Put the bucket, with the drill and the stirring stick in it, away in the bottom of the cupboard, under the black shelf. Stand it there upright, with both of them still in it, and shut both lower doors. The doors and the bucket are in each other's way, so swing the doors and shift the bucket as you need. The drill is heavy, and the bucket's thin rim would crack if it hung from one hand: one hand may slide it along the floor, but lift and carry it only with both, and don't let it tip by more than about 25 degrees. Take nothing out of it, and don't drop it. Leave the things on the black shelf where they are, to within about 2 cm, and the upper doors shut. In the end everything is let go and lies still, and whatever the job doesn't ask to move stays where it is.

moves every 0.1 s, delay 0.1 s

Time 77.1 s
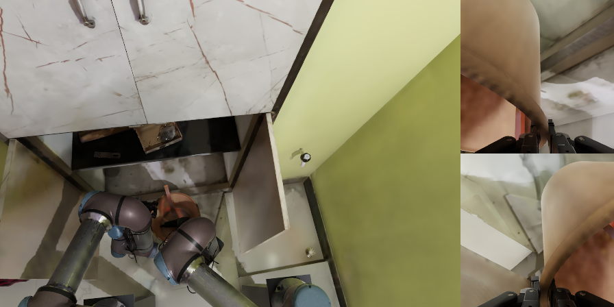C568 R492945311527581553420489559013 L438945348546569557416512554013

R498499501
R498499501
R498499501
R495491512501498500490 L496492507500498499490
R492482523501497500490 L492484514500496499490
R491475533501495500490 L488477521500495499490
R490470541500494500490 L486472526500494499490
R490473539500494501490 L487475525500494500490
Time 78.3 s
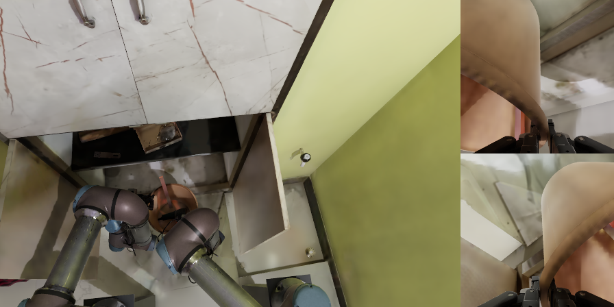C568 R490937324523581554416489553013 L433936357542568560413512547013

R493490523501497501490 L493492515500497500490
R493493524501497501490 L493494515500497500490
R493495524501497500490 L493497515499497500490
R493496525500497500490 L493498516499497500490
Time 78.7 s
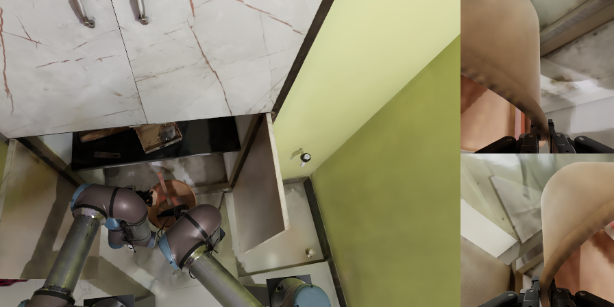C568 R488935329522580555415488551013 L431934361540568561411512545013

R493497526500497500490 L494499518
R492498526500497500490 L494499518500497499490
R492498526500497501490 L494499519
R492498525500497501490 L494499517500497499490
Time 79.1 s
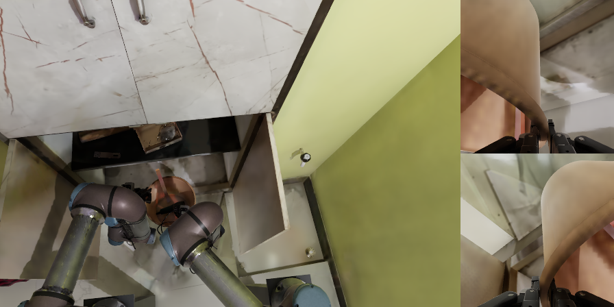C568 R487934335521580556413489549013 L429934365538569562410512543013

R492499524500497501490 L494500517
R492499524500497501490 L494500517500497500490
R492500525500497501490 L495501518
R493501525501497501490 L495501518500497500490
